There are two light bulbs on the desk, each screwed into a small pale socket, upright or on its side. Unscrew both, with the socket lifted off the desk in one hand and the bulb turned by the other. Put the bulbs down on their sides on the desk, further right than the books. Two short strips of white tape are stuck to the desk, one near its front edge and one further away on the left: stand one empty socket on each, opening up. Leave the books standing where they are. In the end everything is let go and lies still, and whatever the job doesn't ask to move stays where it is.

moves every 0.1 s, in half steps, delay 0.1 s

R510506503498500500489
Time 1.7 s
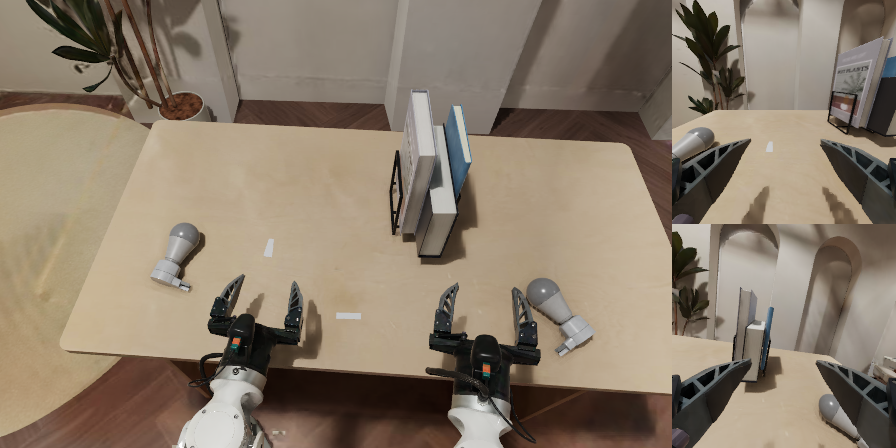C556 R552651326522499598596482478085e540650184 L466670338516510598599499484084e443649198

R517510506496500500489
R536522517482498498494
R549532526470494494500
R559524531469494492500
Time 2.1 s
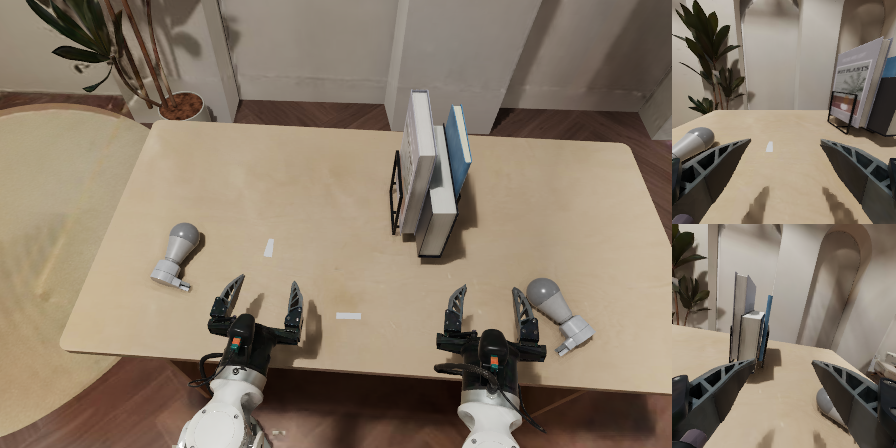C556 R558657329520512597596478484075e544650187 L466670338516510598599499484084e443649198

R556522533466492494500
R556522533465490494500
R561522532465492492500
R559520527466490494500
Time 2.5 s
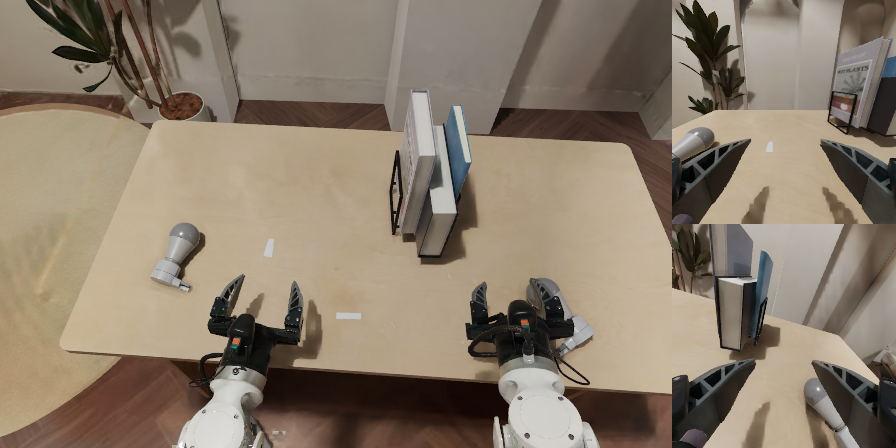C556 R569663335514537592595470497075e556649197 L466670338516510598599499484084e443649198

R557518525466488496500
R558516519466488494500
R554512517466488494500
R551512510466486494500
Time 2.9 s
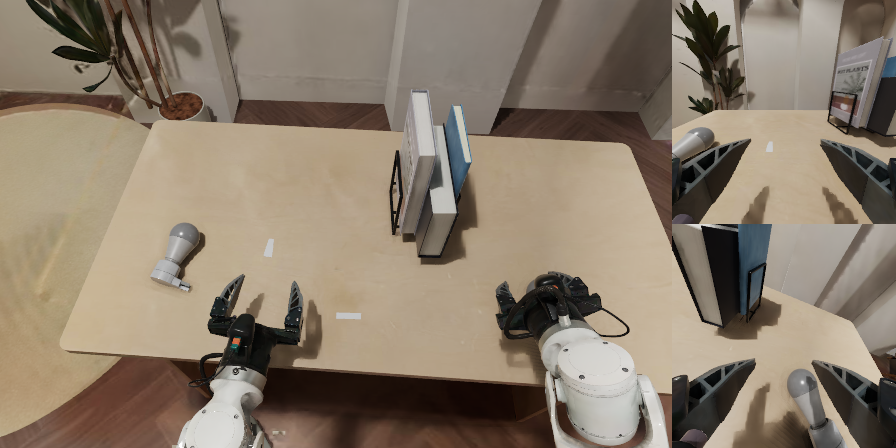C556 R579668338508560580594469514075e571643208 L466670338516510598599499484084e443649198

R550508506466486496500
R540506501470488496500
R530502502478490497500
R525504497480490498500
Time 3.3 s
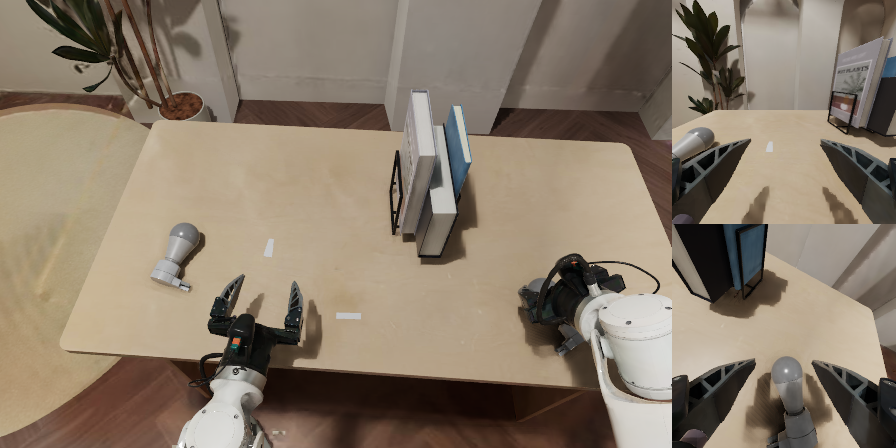C556 R587670338502575566591472529075e584634217 L466670338516510598599499484084e443649198

R525506493478490497500
R525506493476488499500
R525506491474488499500
R521500496486494498500
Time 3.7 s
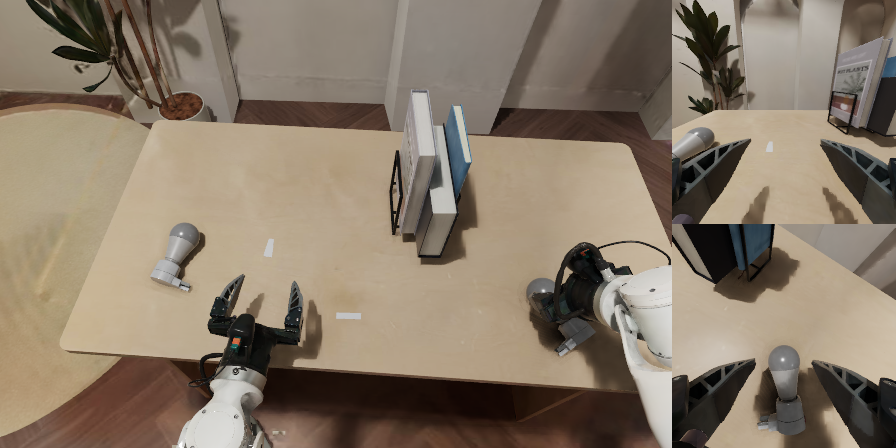C556 R591672336496586551588479542075e591625224 L466670338516510598599499484084e443649198

R514502498486494498500
R511510493480490500500
R517506496480490498500
R512508499486492498500
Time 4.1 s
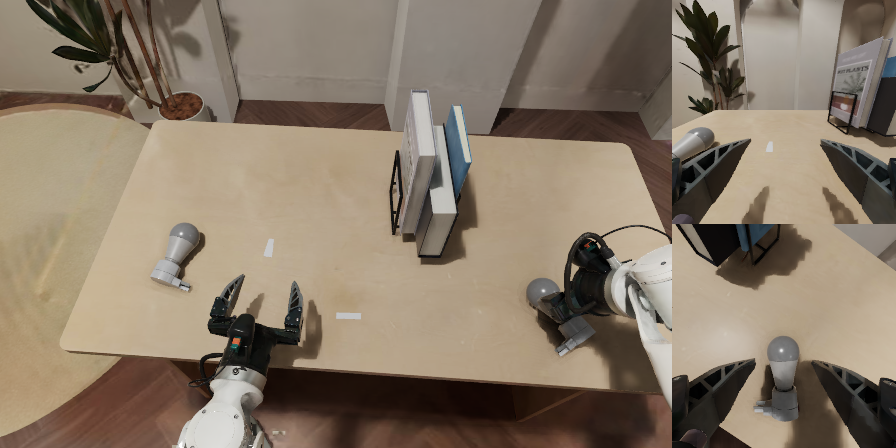C556 R593674334494591540585484549075e593619229 L466670338516510598599499484084e443649198

R508510501492494499500
R504514500492496501500
R500510500494498501500
R500504502
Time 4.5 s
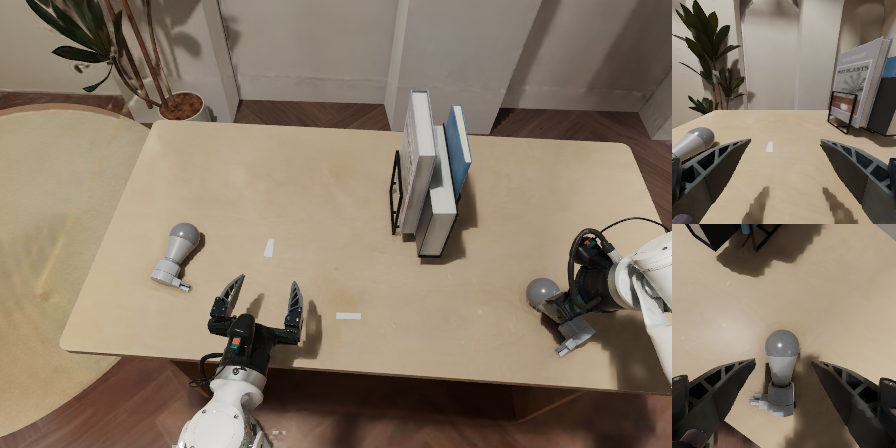C556 R594676334493593535584487553075e593616233 L466670338516510598599499484084e443649198

hold
hold
hold
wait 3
R497518508493496495500 L500500500500500500482
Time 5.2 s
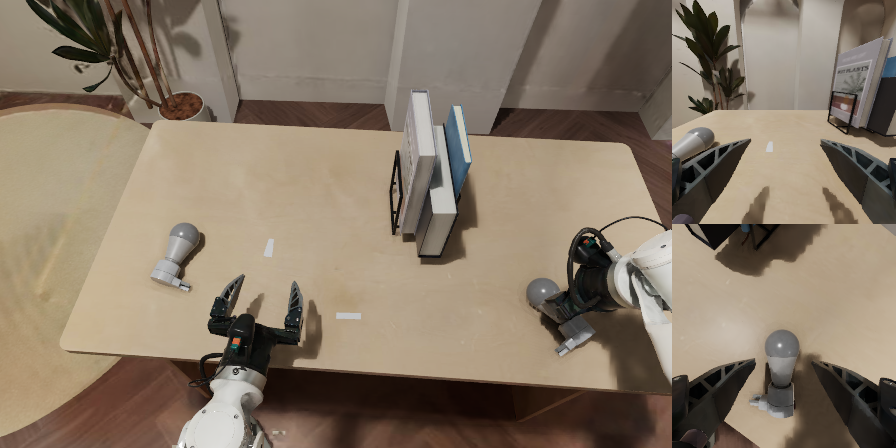C556 R594676334493594535584487553075e592615235 L466670338516510598599499484084e443649198

R494536515485494488500 L500500500500500500482
R492540519484494486500 L500500500500500500490
R494538519481494488500
R498532514487496490500
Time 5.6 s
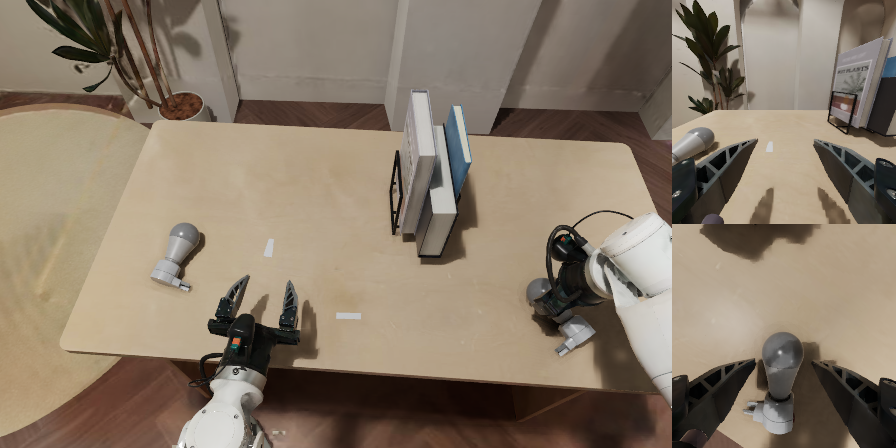C556 R593684338500597523580486558075e586613243 L466670338516510598599499484067e443649198

R501524512493498493500
R503520504
R500516504
R502510502500500500460
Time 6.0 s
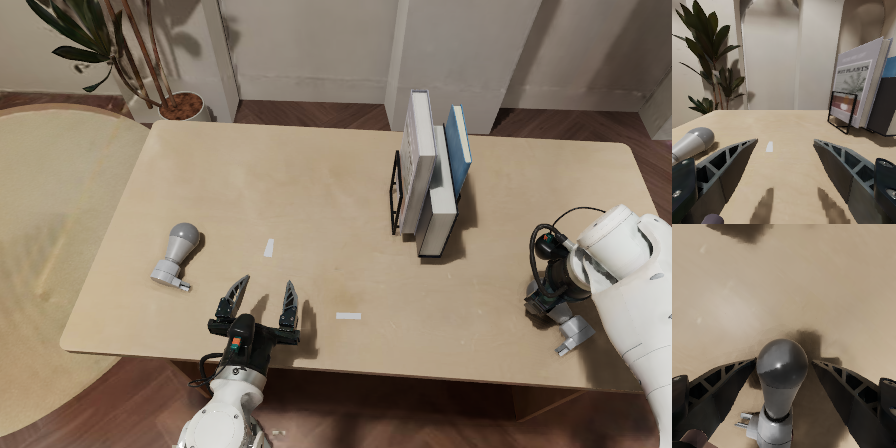C556 R593689339502598520579486560075e581612249 L466670338516510598599499484067e443649198

R500506502500500500460
R502502502500500500460
R502500502500500500460
R492476497500500500460 L525496497502512502500
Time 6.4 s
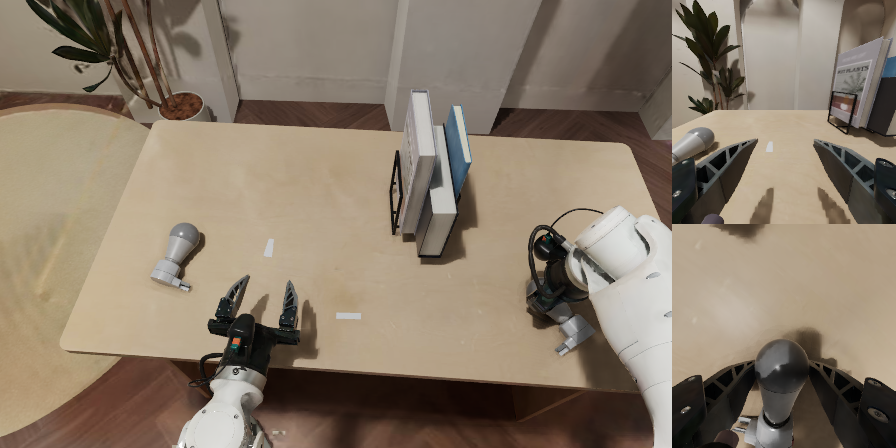C556 R593689339502598520579486560058e581612249 L466670338516510598599499484067e442649198

R484452496500500500460 L549490494502522502500
R476448497514500502490 L553488492504532502500
R470454496526500503490 L551486492503538504500
R463466489532500506490 L539490495503536506500
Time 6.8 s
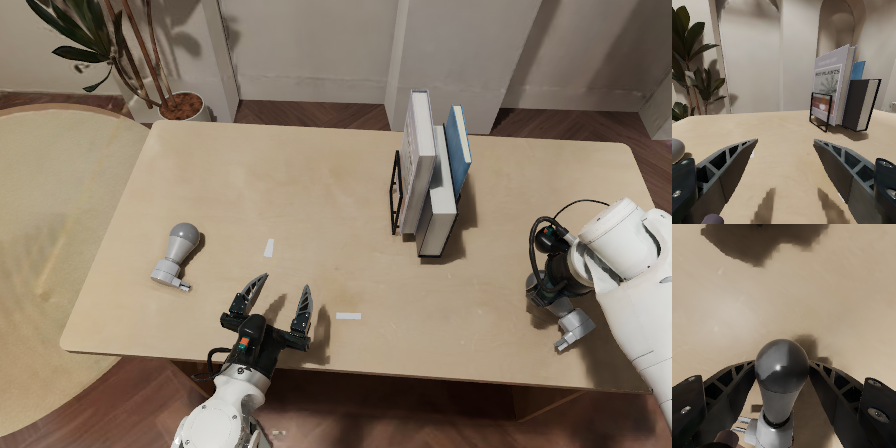C556 R588679339501596528579482558058e586615242 L476669337537509593593501463067e437649200

R459468491537500507490 L539490495505532505500
R455470488539500507490 L537492494506530503500
R454472484537502509490e486570416 L539494495504532502500
R450472484537502509490e472572418 L539492497505532505500
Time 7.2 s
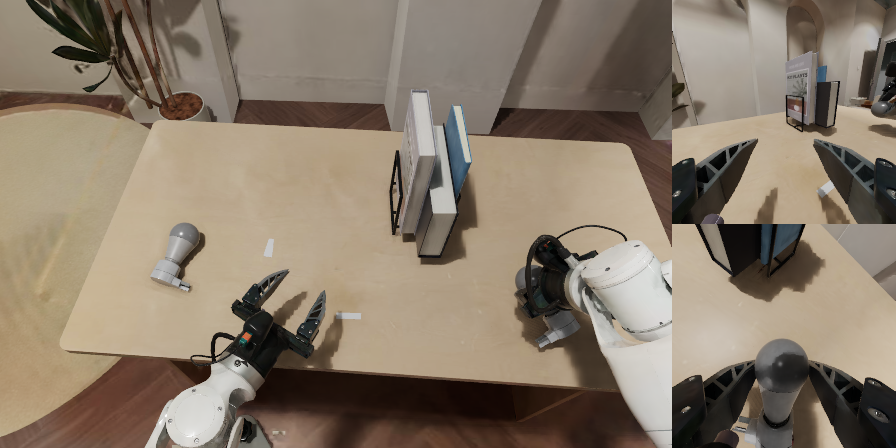C556 R580672338498584554581470551058e588626226 L484667335557507582582504442067e429649206

R445472485539502509490 L537492496507530505500
R440474483539500509490 L537492494506530503500
R438474482537500511490 L537492494506532501500
R436476482537500511490 L537492496508532501500
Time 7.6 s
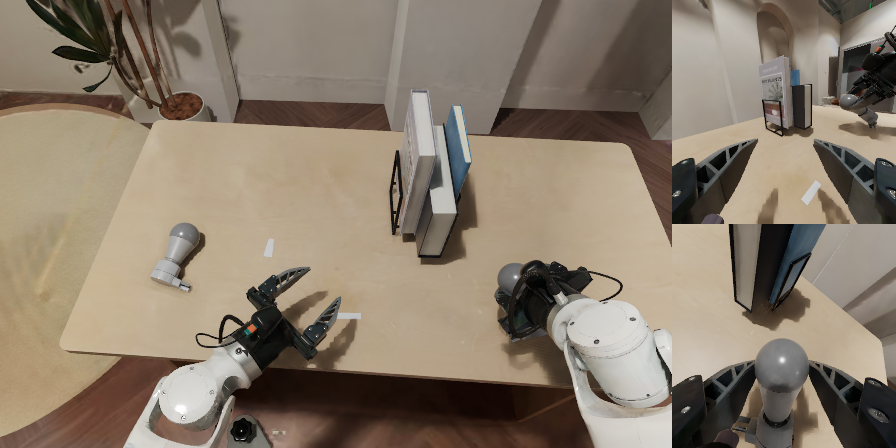C556 R568666336494565576583461540058e580638210 L492665333575504567566509425067e425649214

R435474484537500509490 L536494498508530503500
R436476482537500511490 L537494496506530503500
R435474484537500511490 L535492496506530501500
R435478484537502509490 L532492498508530501500
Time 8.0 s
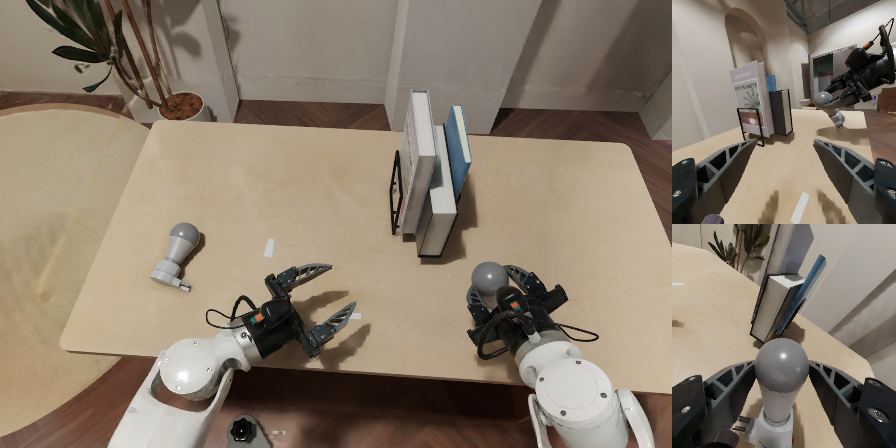C556 R555659334490540591585456528058e569645198 L500664332588502548548514413067e423648225

R433476484537500509490 L532494498508532501500
R435482484531498510490 L529494497508528499500
R445484485529500508490 L524494501506524499500
R447484488529500508490 L524496499506524501500
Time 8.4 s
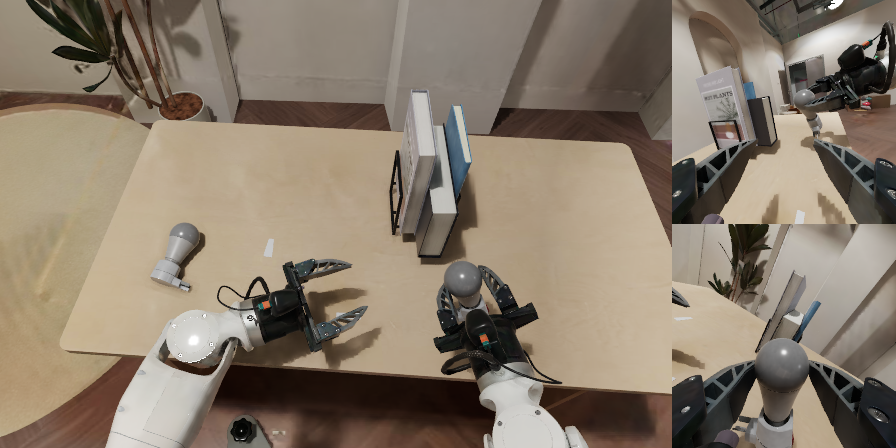C556 R542653332489514598588455516058e560648190 L505663331596500529529518406067e424646237

R445486487529498510490 L526494499506526499500
R443482487531498508490 L526494499506528499500
R443482487533498508490 L524496501508528499500
R463492493519498506490 L516496502504516498500
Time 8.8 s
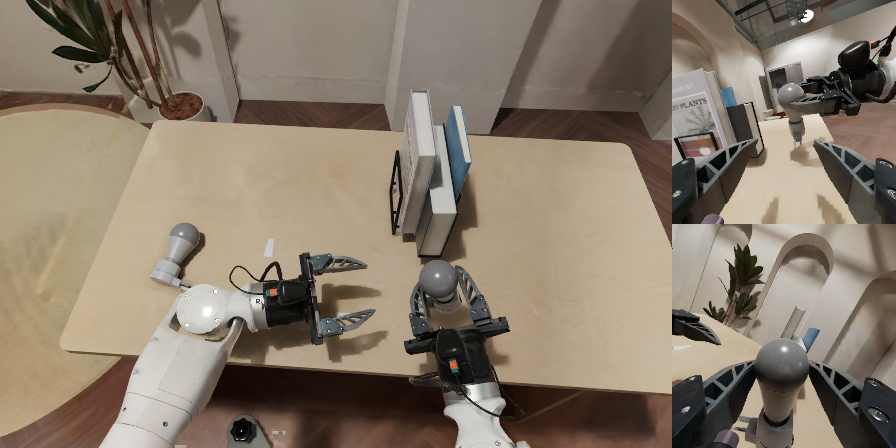C556 R531647330487488598590457507058e554650188 L510662330600498509509524403067e427643247

R480500498510500503490 L510498503502508498500
R484490496512500503490 L508500497502510498500
R478490495512500503490 L510498499502510498500
R480490498512500501490 L510496501502510500500
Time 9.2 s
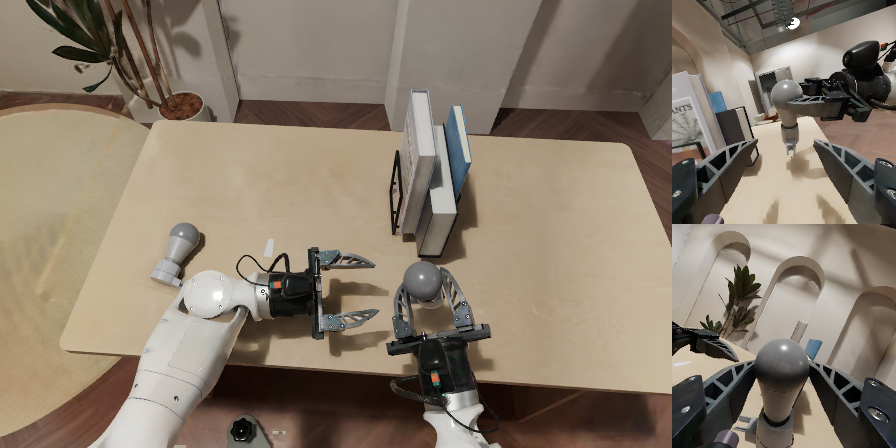C556 R527647329487480597591458504058e550650189 L512661330600497502503525403067e430640254

R480490498512498503490 L508498501502508500500e499482526
R480490498510500503490 L508496501502506498500e495482524
R482490498506500501490 L506504497502506502500
R484490498506500501490 L506502499
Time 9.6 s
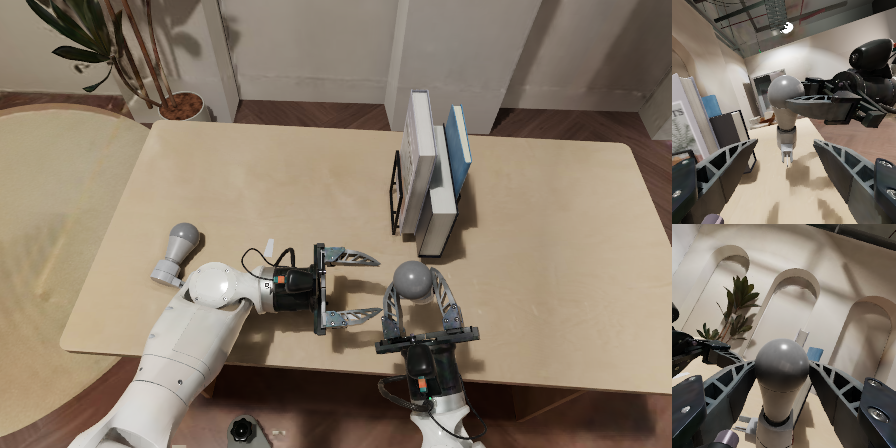C556 R522645328487474596591459502058e548651190 L513661330600497498498526404067e431638258

R488490497 L506500501500504500500
R488492497 L506502499
R488490497 L506500499
R488490497502500502490 L504500498e489492507
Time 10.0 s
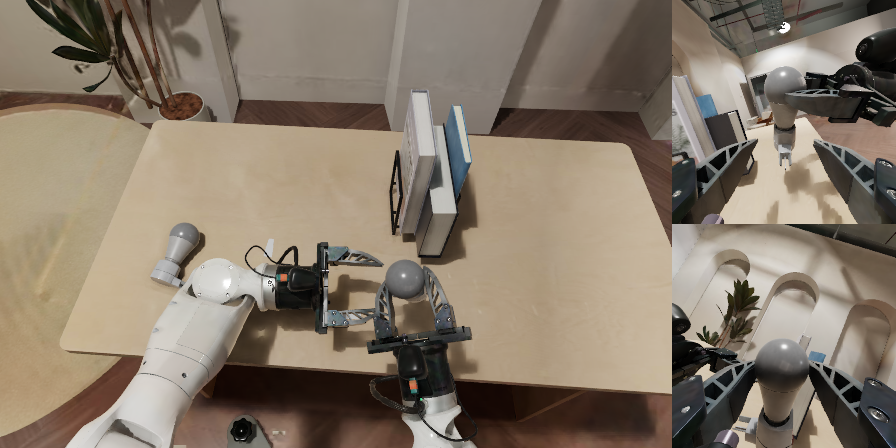C556 R520643328487472595591459501058e547651190 L514661330600497496497527404067e432637260

R492492497 L504500498e487492508
R498496498 L500504498
hold
hold
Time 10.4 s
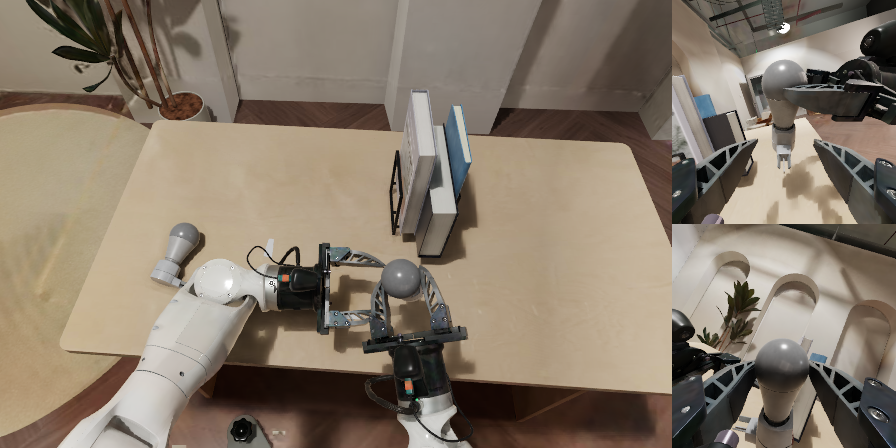C556 R519642328487472595592460501058e546651190 L515661329600497496497526404067e431636260

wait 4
L514498500
L529496497502498498500
L533496494
L529498493
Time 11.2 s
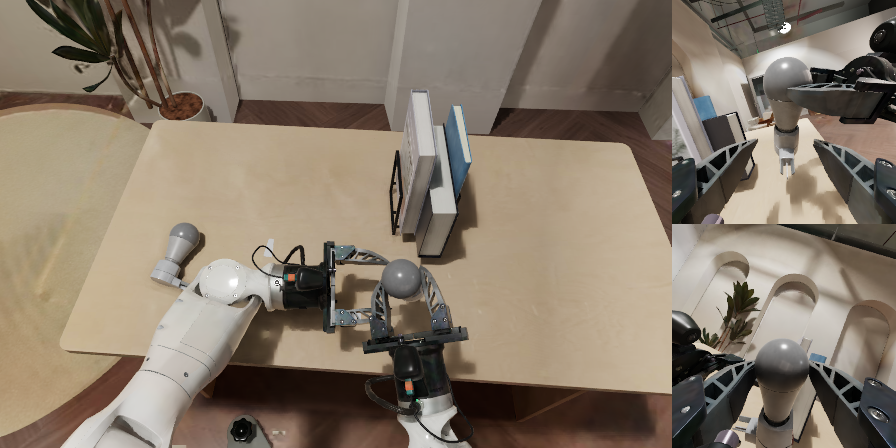C556 R519642328487471595592460501058e546651190 L519660330600496497498527404067e432636260

L527500495500498500500
L527498497
L527498493
L527498495500498500500
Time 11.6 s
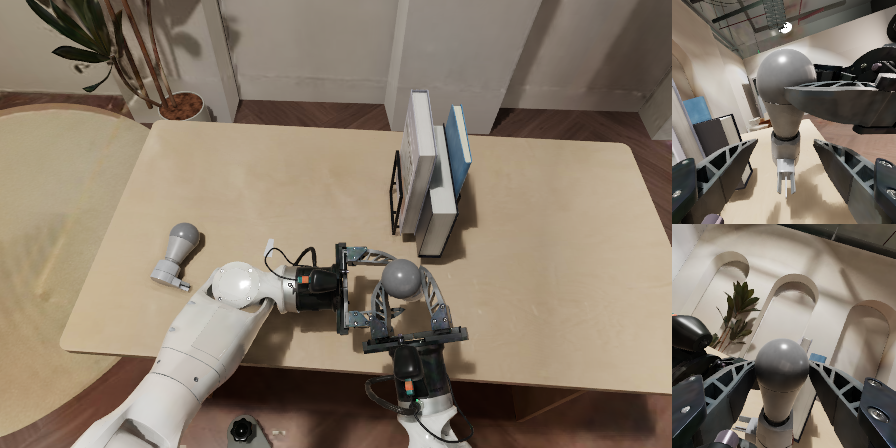C556 R519642328487471595592460501058e546651190 L523660329600496498499527404067e433637260

L527498497
L525500495
L517500496500502500460
L510500497500502500460
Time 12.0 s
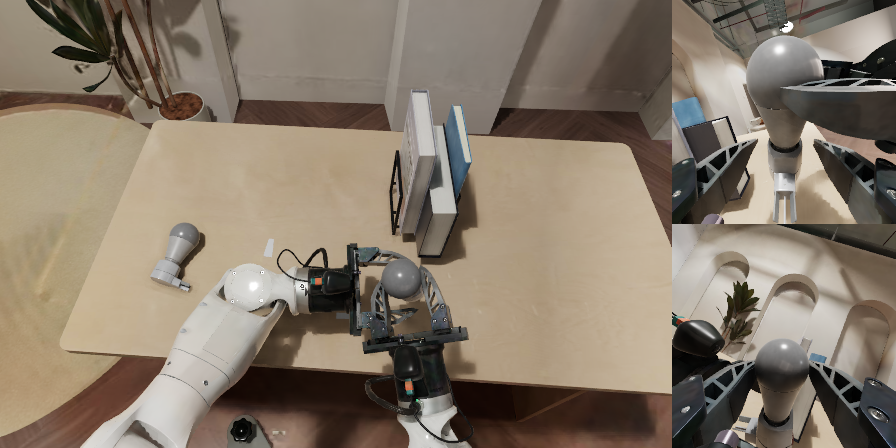C556 R519642328487471595592460501058e546651190 L528660329600496499500528404053e435637259

L504500498500500500460
L504500498500500500463
R496500500497484496490 L502500498500500500463
R494502499491470491490 L502500498500500500463
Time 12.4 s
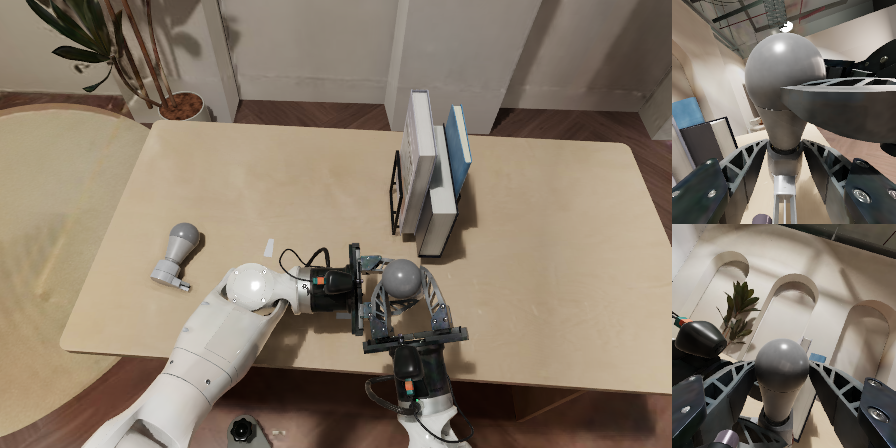C556 R519642328485472595592460503058e548651190 L528660329600496499500528404038e435637260

R494500499489464489490 L504498498
R496498500489462489490 L504498498
R494500499490462487490 L504498498
R494500497490462487490 L504496498
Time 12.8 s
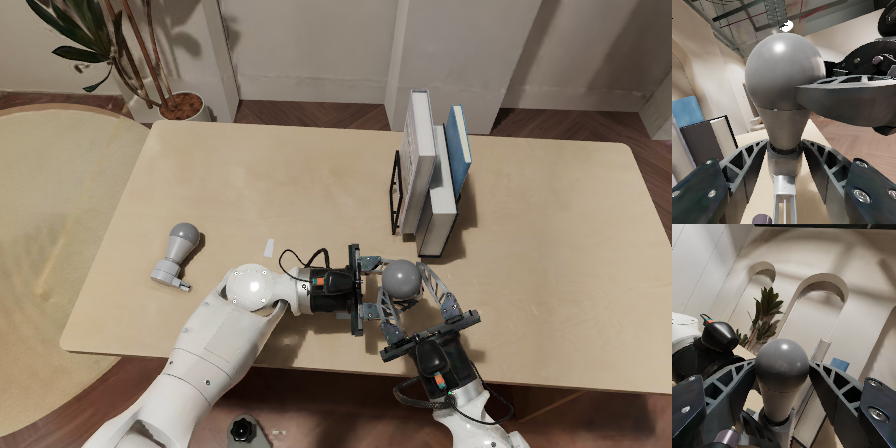C556 R518643327457483589583455532058e562648193 L528660329600496499500527404038e435637259

R494500497489462489490 L504498498
R494500497489462489490 L502498498
R494502497489462489490
R494502497489462489490
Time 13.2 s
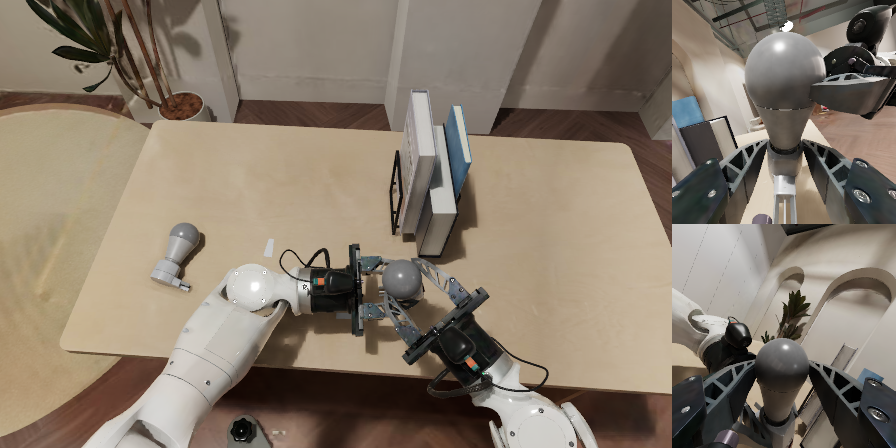C556 R517643327434494575568453556058e574643201 L528660329600496499500528404038e435637259

R494502497489462489490
R494502497489462489490
R494502497489462489490
R494502497489462489490
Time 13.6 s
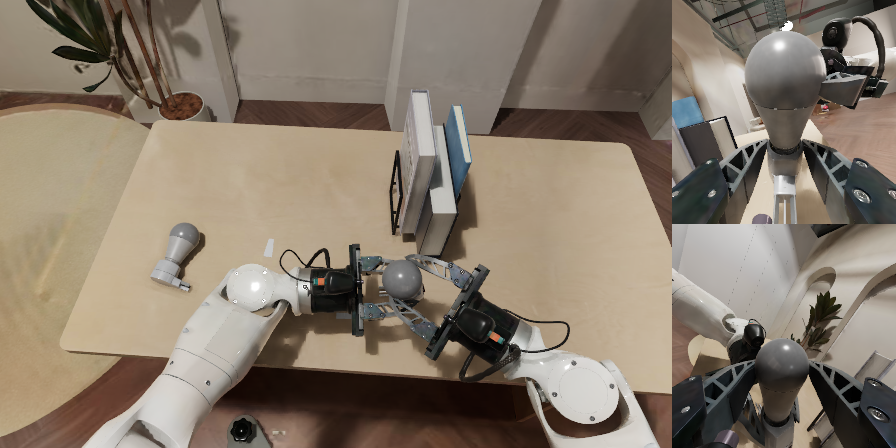C556 R517643326416505554546454576058e580638213 L528660329600496499500528404038e435637259

R495502495489462489490
R495502495487462488490
R494500497487462488490
R494498497489462489490
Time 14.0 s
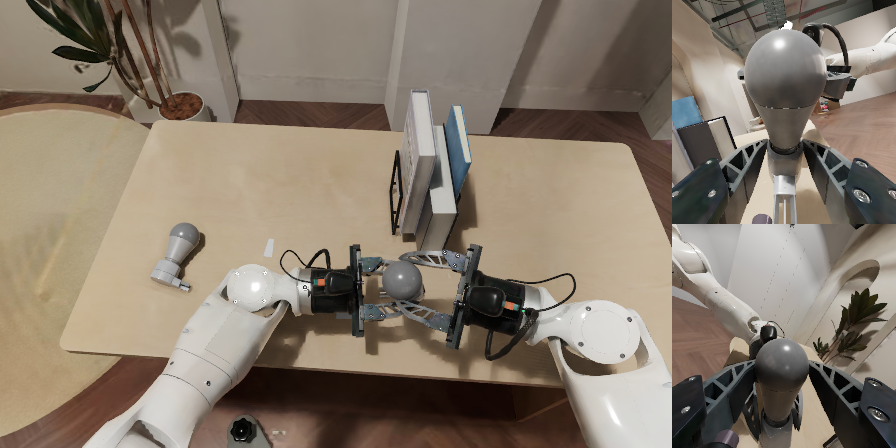C556 R516643325405516529520458589058e581631228 L528660329600496499500528404038e435637259

R494498497489462489490
R494498497487462488490
R494492497493478493490e500454552
R492486497498494500490e518470514 L502498502
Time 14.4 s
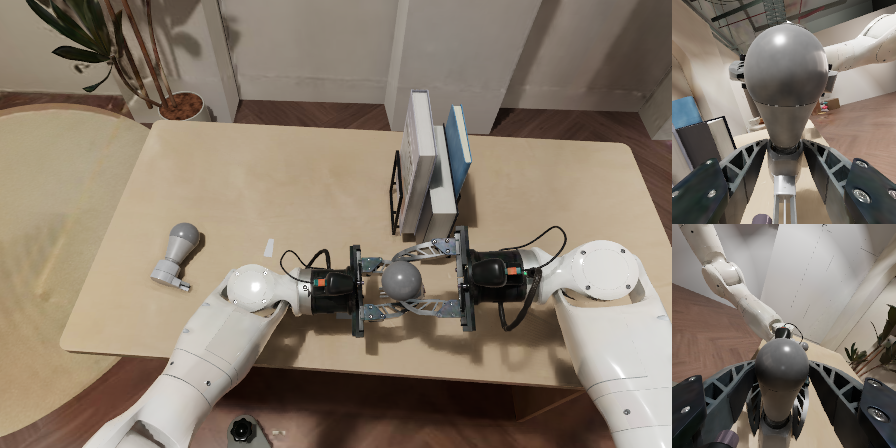C556 R515643324403523505496464593058e578624241 L528660329600496499500528404038e435637259

R497492494 L500500500
R497494496
R498496498
R498498498
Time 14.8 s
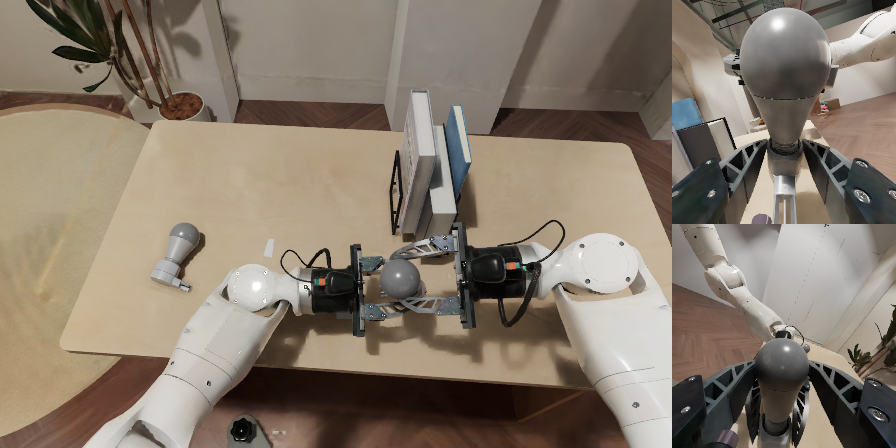C556 R515642324403524505496464593058e581621242 L528660329600496499500528404038e436637259

R498498498
R498496498
R498496498
R498498498
R498498498
R500492498
R502488500
R498480498
R497474496e522478499 L498504502
R495472493e527474497 L498504502
R499482494
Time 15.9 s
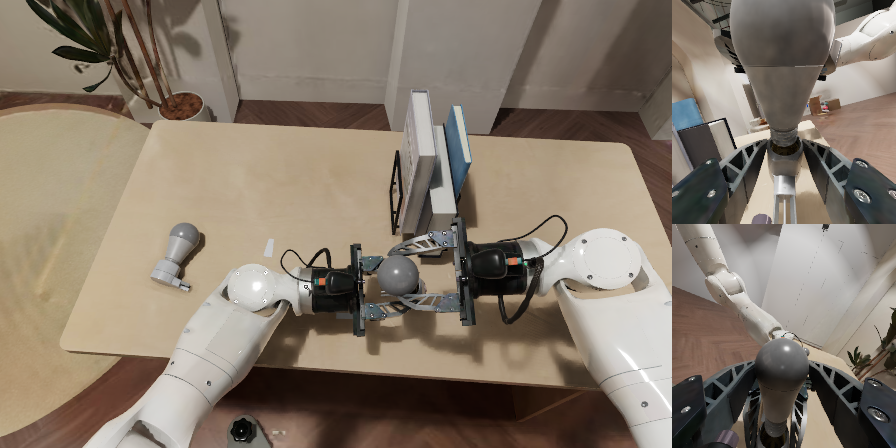C556 R514637323403523504496464593058e582619242 L528660329600496499500528404038e436637259

R498486498
R504494500
R506498503
R504498502
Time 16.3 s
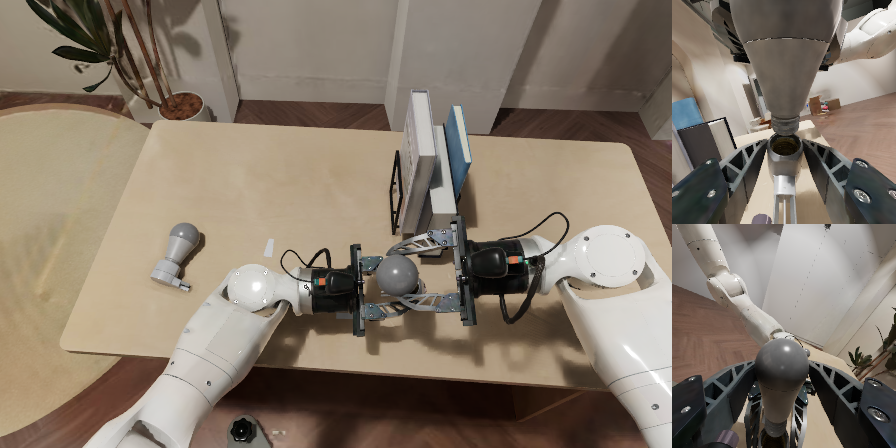C556 R514636322403523504496464593058e584618242 L528660329600496499500528404038e436637260

R504498502
R504498502
R504500502
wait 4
R506496499 L489504509
R510492499 L478508515
R520496498499500494490 L462508532496492502490
R529500497497500488490e524472499 L449512542494484503490
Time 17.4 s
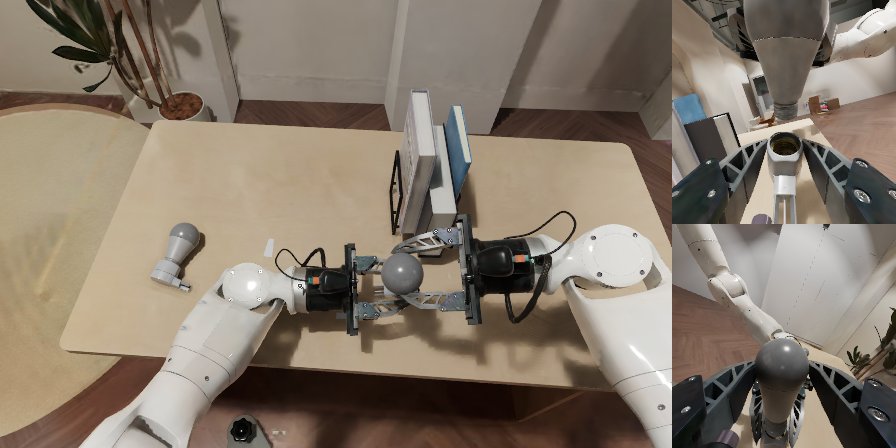C556 R516635323403524505496465593058e586616241 L524662331600497500501526404038e434637260

R536510498494504479490e533462496 L440514545491478505490
R540518501493506471490 L443514541489474507490
R542526501493506471490 L443514539489474507490
R542528503493506473490 L441514537489476507490
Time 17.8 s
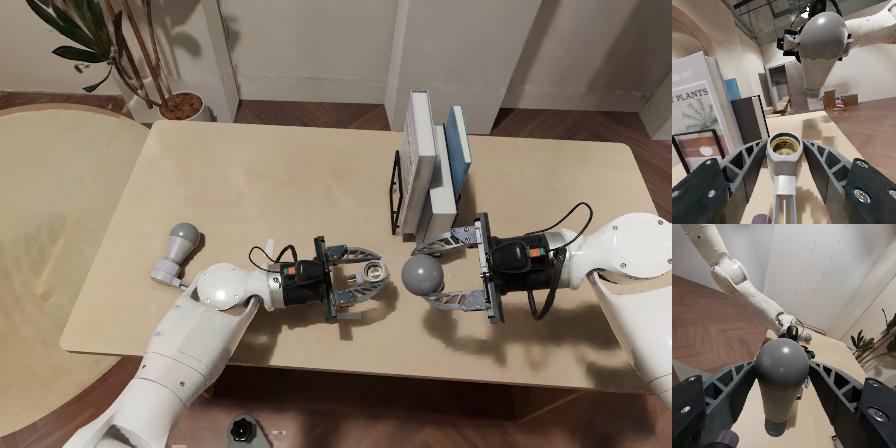C556 R525638323409541507494470595058e591610240 L512665341598503518517519403038e428637257

R546534504491506471490 L441512541489474507490
R548534504493506471490e518468498 L441510541491474505490
R552540504493508473490e519468496 L443510539491476505490
R554544505493508471490 L443512539489476505490
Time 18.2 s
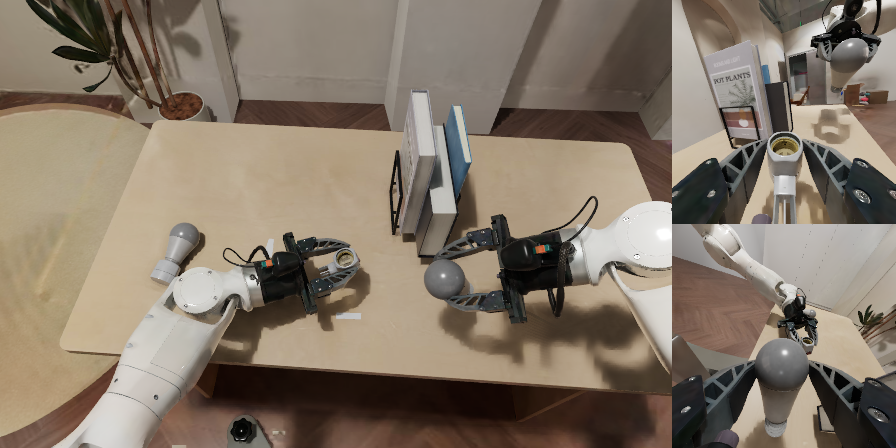C556 R533644324418556509494475597058e594606240 L501668348594508534532513406038e422638253

R556548507493510471490 L443510541492474503490
R555546509493510473490 L443510539492474503490
R556550507493510473490 L443512537492474503490
R555550509495510473490 L445510538492474503490
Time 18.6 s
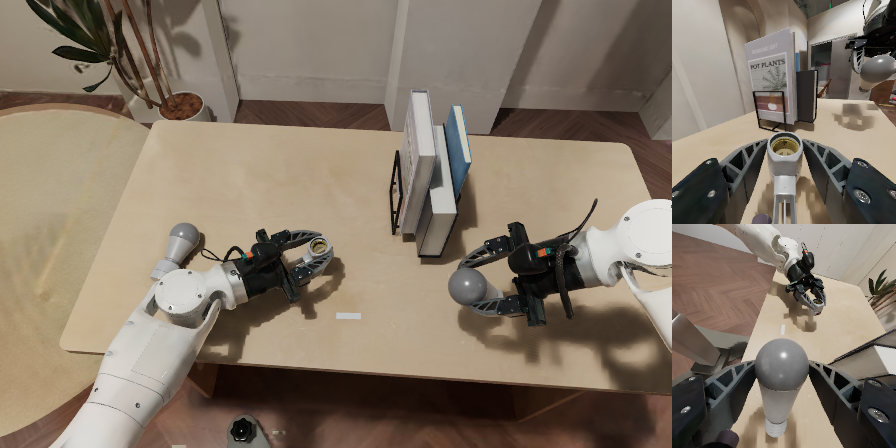C556 R546655326434574512497481598058e595602240 L488671358584515552551508414038e418639250

R555550509495510473490 L447512536492474503490
R553550509493510473490e501482508 L449510536492472501490
R549552508493510471490e499484510 L451514534492472501490
R551554508496510469490 L454516533492472501490
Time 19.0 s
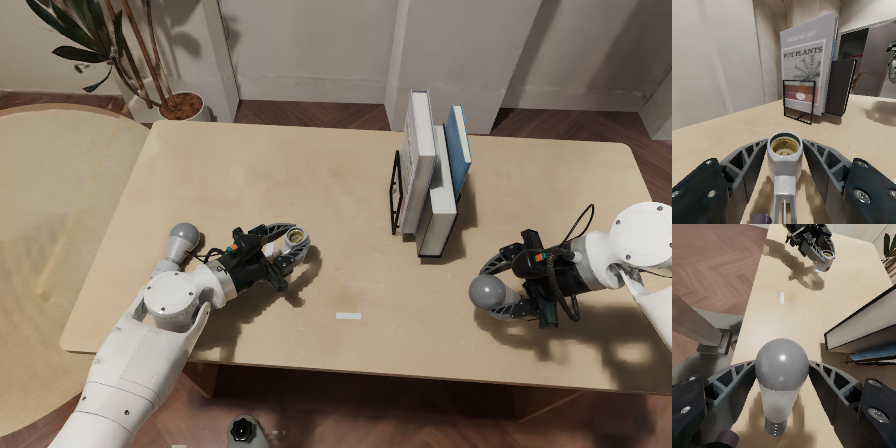C556 R558665328451586514501485599058e595600241 L476675366572521566567504426038e417639248

R545556508495512471490 L458518531492472499490
R543558507496512469490 L462522530494472499490
R530546506497508477490 L473518521496482500490
R518532504498504486490 L482516512496490500490
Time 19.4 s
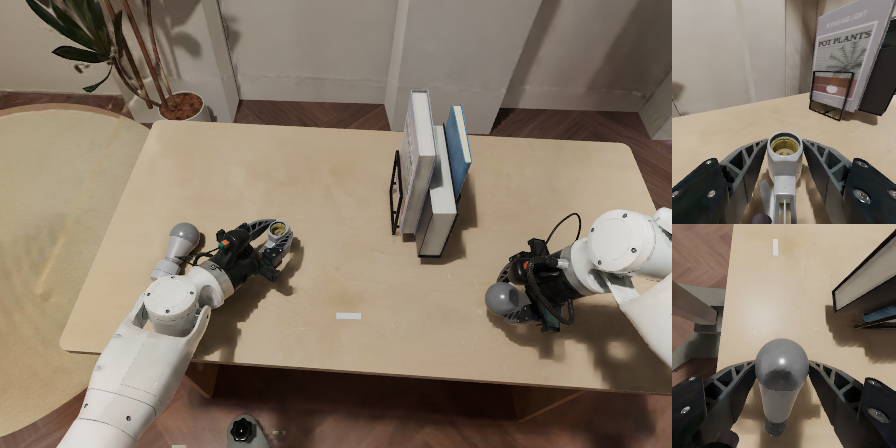C556 R567676330470594515507487599058e594600243 L468679371559525577579501439038e418640246

R514526502499504492490 L487510510
R510524501498502496490 L491508511
R510526499 L493508509
R508526501 L493510509
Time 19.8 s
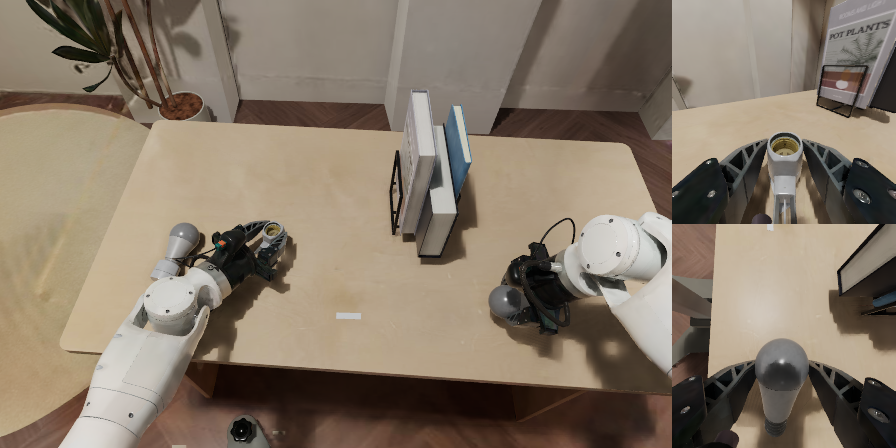C556 R570679331474595515508486599058e592601244 L466682373557525578581500441038e419640247

R508528499 L495512507
R508528499 L497512506
R506528497 L500512504
R502524498 L502510502
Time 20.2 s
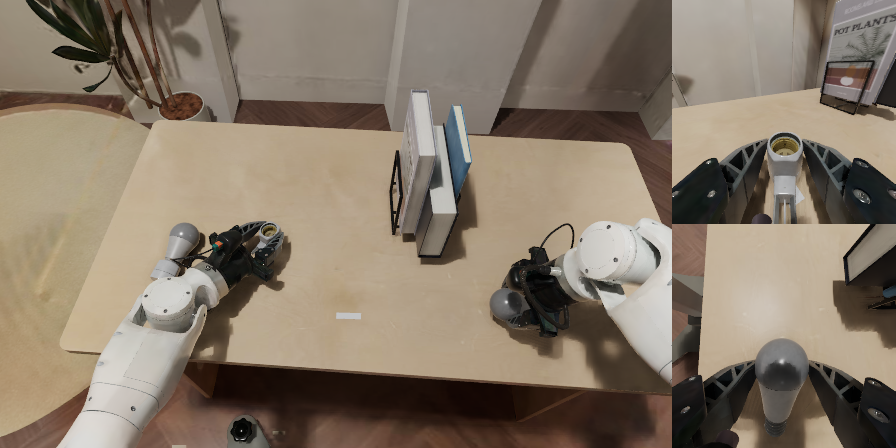C556 R572684331474595515508486599058e591602245 L464685374557525578581500441038e420640250

R500520498 L502510502
R500520498 L504510502
R500520496 L504510502
R498520496 L506508501
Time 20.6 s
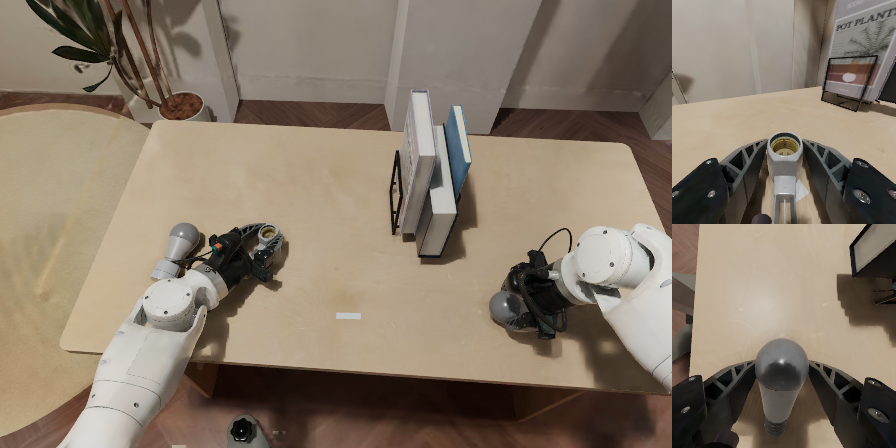C556 R572688331474595515508487599058e590603246 L463687375557525578581500441038e421639251

R498516498 L504508498
R498510498 L504508497
R498506498 L504508497
R498504496 L504508497
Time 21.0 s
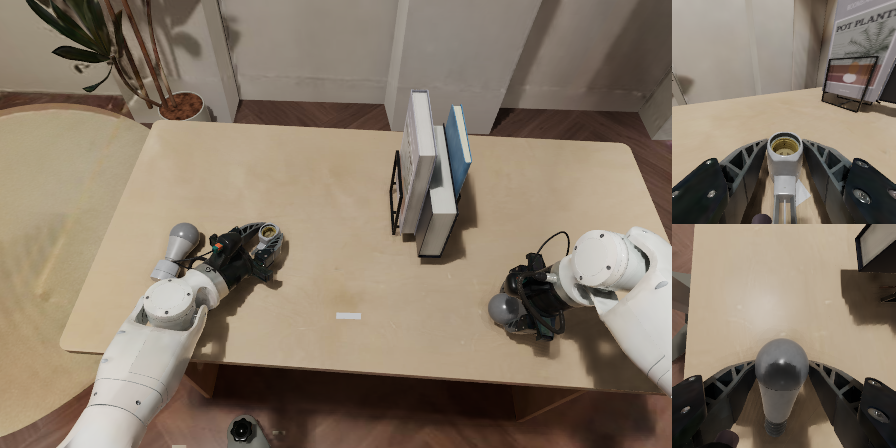C556 R572689331474595515509487599058e589604246 L463687375557524579581500441038e422639251

R498504496 L504508497
R498504498 L504508497
R498504498 L504508497
R498504498 L504508497
R498504498 L504508497
R498504498500500498517 L502508496500500500529
R500502498500500498517 L502508496500500500529
R500500496498500500514 L503504494498500500524
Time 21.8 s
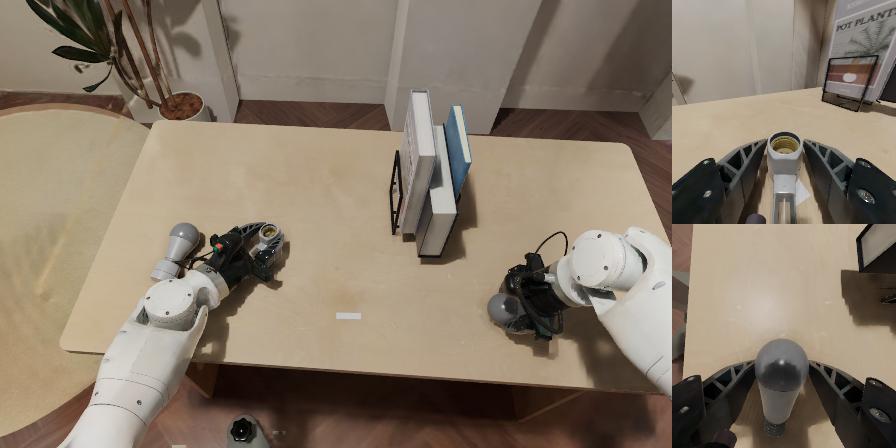C556 R571690331475596515508487599071e589604246 L463688375557525578581500441060e421639251

R504494498 L500494498500500500506
R504474498 L488464486
R502454496 L475436473
R506436497 L462420463500498504500
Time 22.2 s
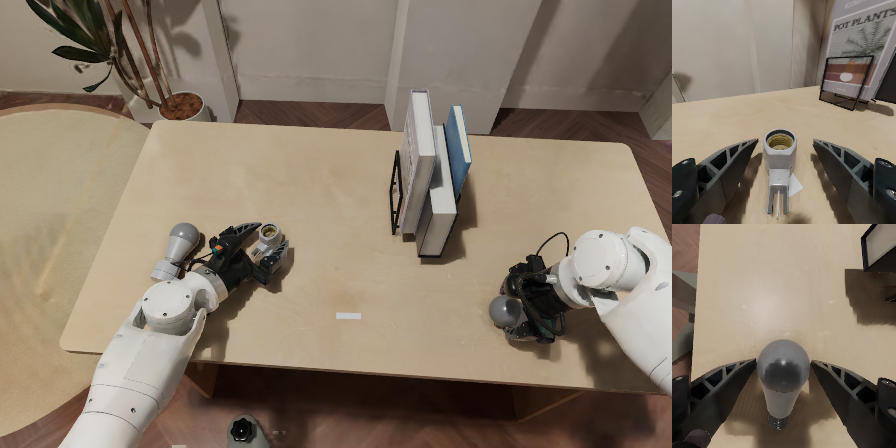C556 R573686330475596514508488599073e591603245 L462683371557526578581499441066e417640246

R504428497 L456422460495494507500
R504444498 L446442465488490513500
R502462500 L437464468484486518500
R500482500 L433476470483486520500
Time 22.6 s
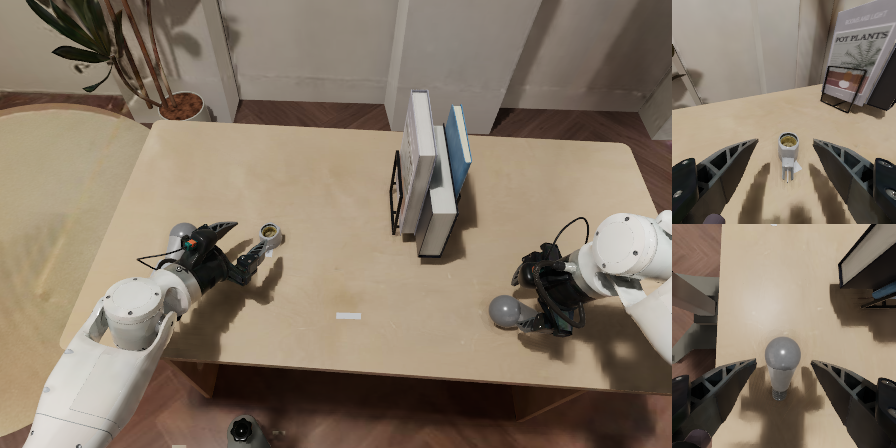C556 R574676328475596514508488599073e594599243 L451673364548540578585502447066e406638236

R500490504 L435480470486488518500
R500496502 L433484472486488516500
R500496502 L433488472486488514500
R498494502 L433490474488488515500
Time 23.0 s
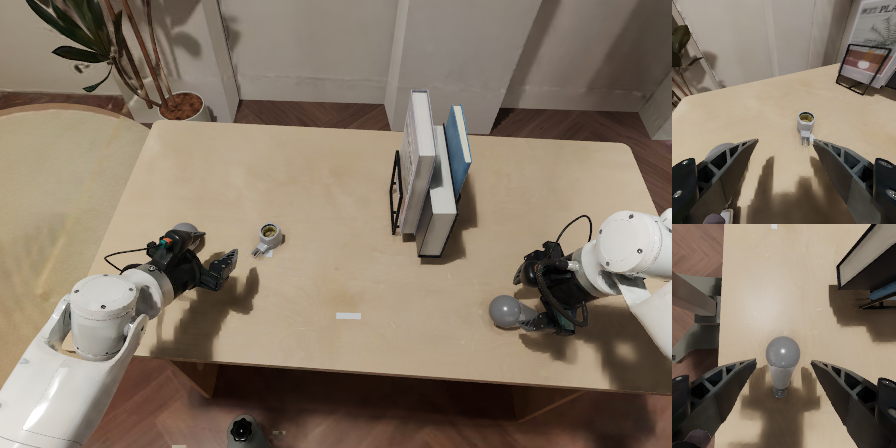C556 R574675329475596514508488599073e595598242 L437672357535555576589507454066e398634231

R498494502 L433494474488488515500
R500496502 L435496472486488514500
L437498474486488514500
L461494487493494509500
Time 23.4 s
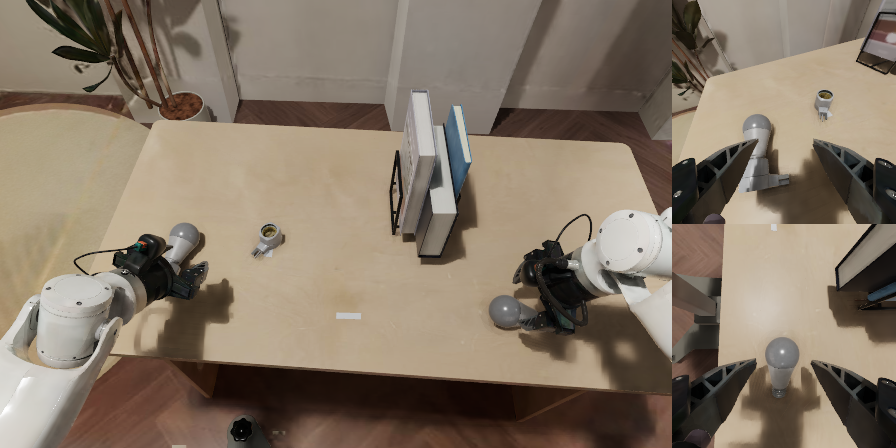C556 R573675329475596514508487599073e595598243 L424673350521567571591512461066e394631228

L477494493495496505500
L481498494495496505500
L478498495495494505500
L476500495495494505500
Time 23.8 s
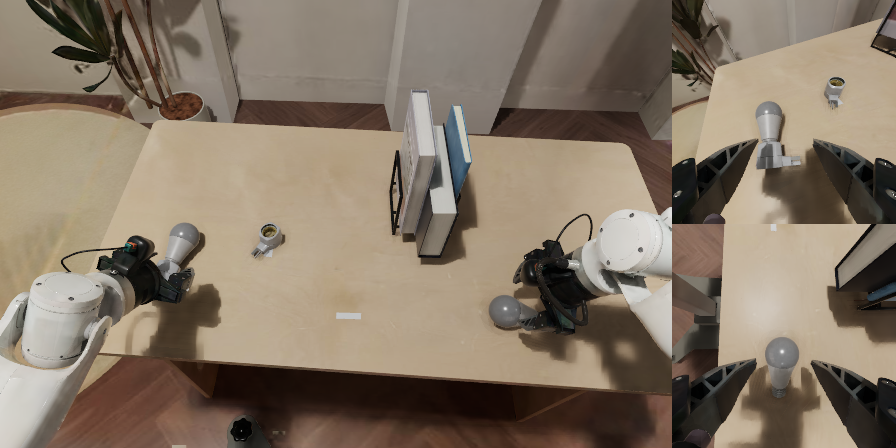C556 R573675329475596514508487599073e595598243 L419674348516571568592514463066e392629227

L478498495495494507500e485482506
Re504488500 L476500495493494509500e483480510
Re504488500 L490500499495498505500
R504502500 L494500503498498504500
